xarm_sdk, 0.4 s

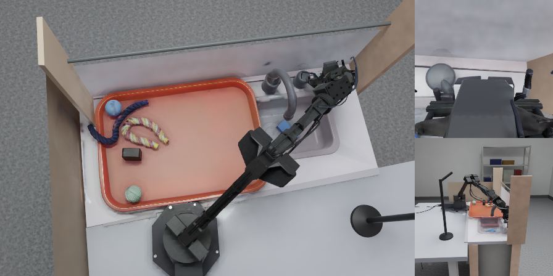R 379 -375 121, 54 -19 -82, 9 -96 27, 0. Camera 0 1 947, 26 -7 -96, -7 -100 5
arm.set_servo_cartesian([378.9, -375.1, 120.7, 161.6, -30.0, 14.7])
arm.set_gripper_position(0)

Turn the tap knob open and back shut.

arm.set_servo_cartesian([361.5, -376.2, 117.6, 161.7, -29.7, 14.0])
